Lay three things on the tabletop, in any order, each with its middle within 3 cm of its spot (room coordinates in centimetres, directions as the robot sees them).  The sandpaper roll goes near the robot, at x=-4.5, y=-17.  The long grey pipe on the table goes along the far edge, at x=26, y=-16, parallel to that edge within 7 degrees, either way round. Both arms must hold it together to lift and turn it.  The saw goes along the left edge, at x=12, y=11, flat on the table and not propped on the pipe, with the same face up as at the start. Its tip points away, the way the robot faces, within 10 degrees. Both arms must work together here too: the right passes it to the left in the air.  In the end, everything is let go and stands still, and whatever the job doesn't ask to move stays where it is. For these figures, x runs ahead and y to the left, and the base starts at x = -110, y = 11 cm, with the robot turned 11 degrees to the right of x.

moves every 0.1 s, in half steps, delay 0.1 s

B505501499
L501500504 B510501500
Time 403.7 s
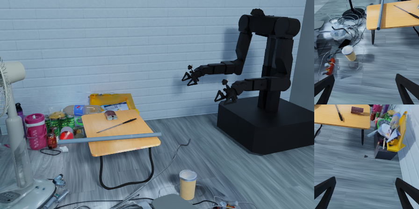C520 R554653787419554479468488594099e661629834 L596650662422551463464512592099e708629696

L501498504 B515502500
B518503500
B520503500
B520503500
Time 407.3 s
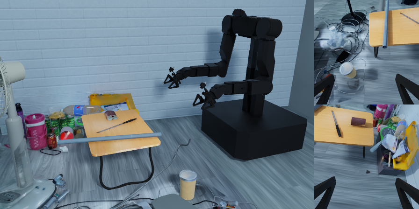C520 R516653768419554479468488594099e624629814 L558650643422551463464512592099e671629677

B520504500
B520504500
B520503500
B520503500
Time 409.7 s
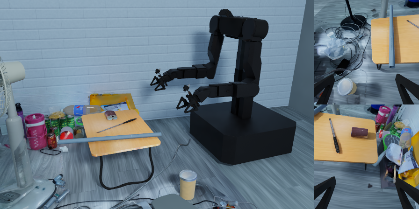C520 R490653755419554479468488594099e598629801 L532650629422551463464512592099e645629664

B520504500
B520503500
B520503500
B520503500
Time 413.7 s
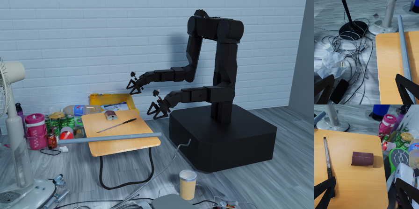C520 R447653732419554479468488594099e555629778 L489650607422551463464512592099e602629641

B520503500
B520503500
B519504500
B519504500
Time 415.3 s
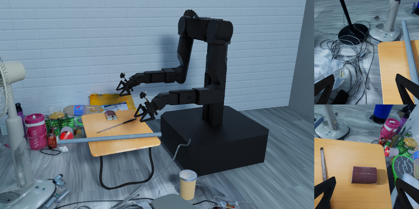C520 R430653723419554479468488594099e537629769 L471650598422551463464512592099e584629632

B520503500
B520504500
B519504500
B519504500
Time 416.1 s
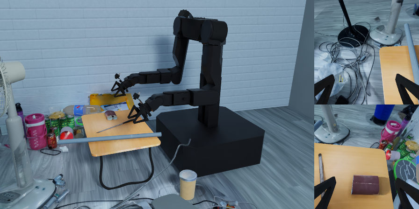C520 R421653719419554479468488594099e529629765 L463650593422551463464512592099e576629628

B520503500
B520504500
B520504500
B520504499
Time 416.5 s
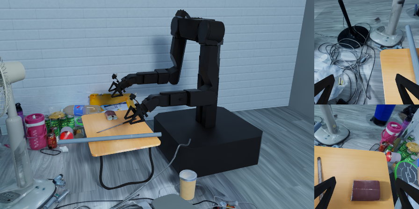C520 R417653716419554479468488594099e524629763 L458650591422551463464512592099e571629626

B520503500
B520503500
B520503500
B520503500
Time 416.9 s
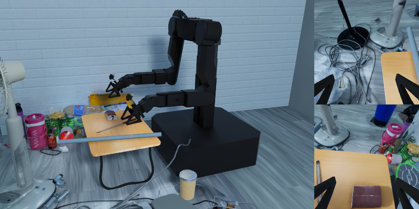C520 R412653714419554479468488594099e520629761 L454650589422551463464512592099e567629623

B520504500
B520504500
B520504500
B519504500
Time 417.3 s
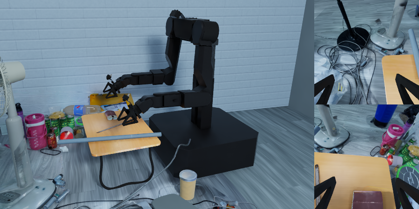C520 R408653712419554479468488594099e516629758 L450650587422551463464512592099e563629621

B519503500
B519503500
B520503500
B520503500
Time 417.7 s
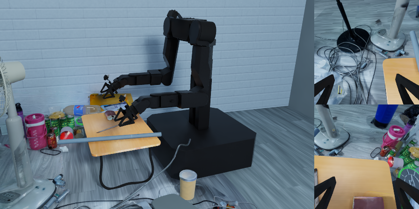C520 R404653710419554479468488594099e511629756 L445650584422551463464512592099e559629619

B520504500
B520504500
B520504500
B520504500
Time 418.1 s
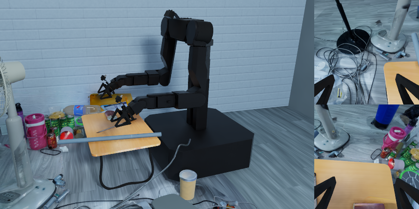C520 R399653707419554479468488594099e507629754 L441650582422551463464512592099e554629617

B515503500
B510502500
B505501500
hold
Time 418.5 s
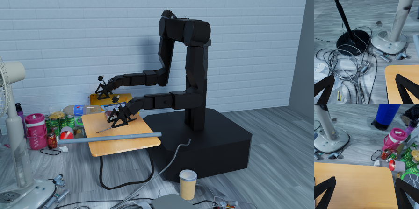C520 R396653706419554479468488594099e504629752 L438650580422551463464512592099e551629615

hold
hold
R499504497501498496500 L503502503
R498508495502496494500 L504504506501500498500
R491512490506490489500 L514510515502502494500
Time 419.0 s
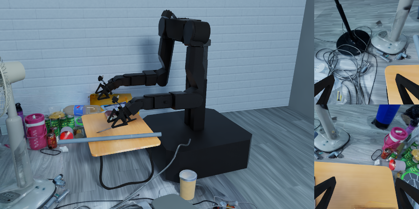C520 R396653705420556479467488593099e503628752 L438650580423551463464512592099e551629615

R488522487508484484500 L517510523502502494500
R481522489510480482500 L522512535503504492500
R482528490514478479500 L521514543503506491500
R483528488514474479460 L519510547503506492460
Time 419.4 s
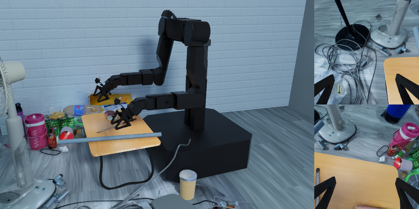C520 R395657702430566472454488588099e496626754 L442654584426557465465512593099e554629616

R484530486513470481460 L520510545505504493460
R482530491514470484471 L519510543504504495472
R483530494515470482492 L518508540504504495492
R486528493514468484500 L518508538503504492500
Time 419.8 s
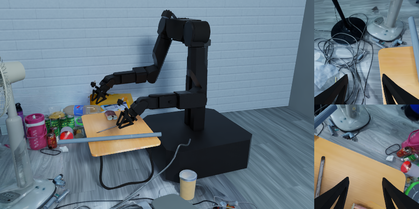C520 R392662697447576464434488574055e484621756 L447658590429563468468512594055e558630619

R485528495515468486500 L514506539502504494500
R485530499517468487500 L514506539504504495500
R486528497515468486500 L515508537504504495500
R486526497517470487500 L517508536504504495500
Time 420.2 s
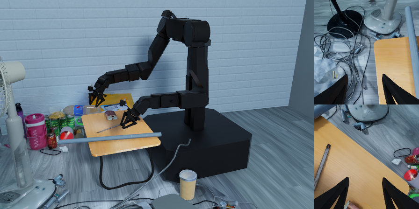C520 R391667693464584460416489553055e471614756 L451661596432567470470512595055e561630622

R485528499519470488500 L516508538504504495500
R487530500521468488500 L516508538504504495500
R487530502521470488500 L516508538504504495500
R489528496520470490500 L515508537502504494500
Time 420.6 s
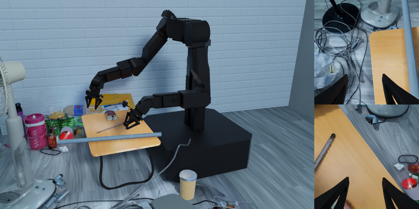C520 R388671691479591463405490530055e457604750 L456664601436572473472510595055e564630624

R491530488520468490500 L516508538502504494500
R497530480519466490500 L516508539504504495500
R496528486522468491500 L516508538505504493500
R497498497526470492500 L517508536505504493500
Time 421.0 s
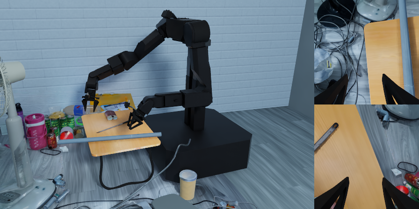C520 R386675688491595469400491504055e443590737 L460667607439576476475510596055e567630627

R504498508520484492500e476460434 L506500525
R496508511509498499500e493502489 L499496515
R500528513 L491496507
R503534516 L493502508
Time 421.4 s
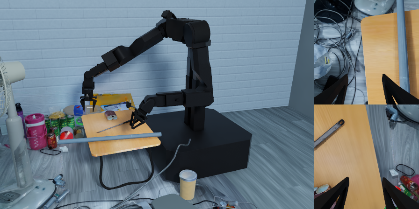C520 R385674685496597478401494491055e438580723 L462667610442578478476509597055e568631628

R504534514 L493502508
R498500506510488497500 L500506517502502501500
R498500506510488497500e491494478 L502506518
R482500496502494505500e493498478 L498506516
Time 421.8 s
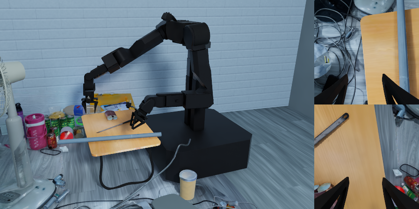C520 R387676687500598480401497488055e437582722 L463668610442579478476509597055e568634628

R494516498 L496504511
R509526493 L497500509
R506526494 L493498508
R505526493 L493502508
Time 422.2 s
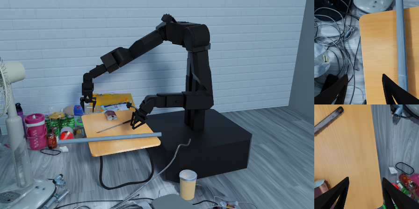C520 R384677688497599483401495485055e436582720 L463668611443579478476509597055e569636628

R500496487505488498500 L504510518501502498500
R500494487505488498500 L502506520
R488498481501492504500 L498502516
R498512487 L497500509e498522493
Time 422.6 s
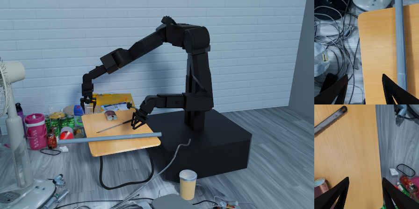C520 R385677687500599484402497481055e436583719 L464669612444580479476509597055e569639629

R502522501 L494496506e498524493
R499526496 L493502508
R499530502e500516487 L494502500
R496500499509488499500e495494471 L500508511500502500500
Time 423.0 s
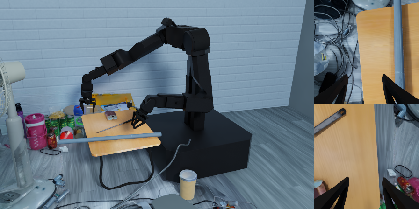C520 R385678685499599484402496479055e436585719 L464669614444580479476508597055e569641629

R498496506515488499500 L500508511
R486498485502492505500 L497502509
R499514491e500520500 L498500506
R501524503e500528506 L496498505
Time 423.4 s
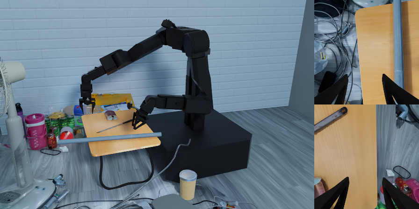C520 R384677685500599488403497474055e435584716 L465670615445581480477508597055e569644629

R499526497 L494502504
R499528497 L494504504
R496496494506484500500 L502508513502502501500
R496496494506484500500e496504486 L500508513
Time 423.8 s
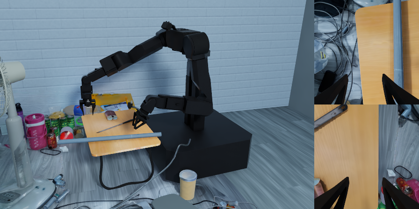C520 R385680686501599489404498472055e435587715 L465670615445581480477508597055e569646629

R489500488505494504500 L503506510
R493514483 L499504508
R502526488 L499508508
R504530489 L498508506e498522493
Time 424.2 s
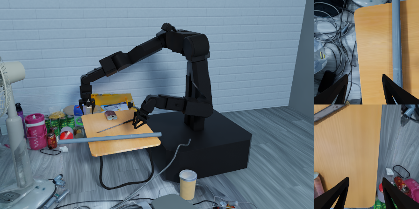C520 R384679686501600493405499468055e435587714 L466670616446582480477508597055e569649629

R499498485506484500500 L505510517501502498500e503522499
R499492491510484501500 L505510517
R488494485503492503500e496510501 L504504506
R494508492e497520509 L506502502e499526496
